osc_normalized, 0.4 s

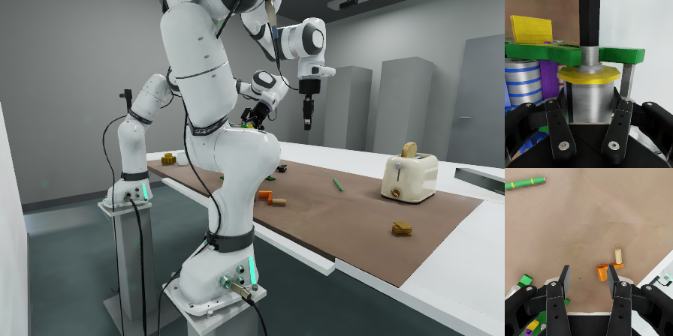R 408 -313 272, 1 0 -100, -82 -57 -1, 48. L 397 45 230, -71 3 -70, -70 -1 71, 57. Camera -346 -914 327, 62 75 -22, 77 -64 0

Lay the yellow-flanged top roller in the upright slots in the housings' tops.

[0.000, 0.000, 0.000, 0.000, 0.000, 0.000, -0.09, -0.003, 0.000, -0.099, 0.009, -0.002, 0.008, 0.61]
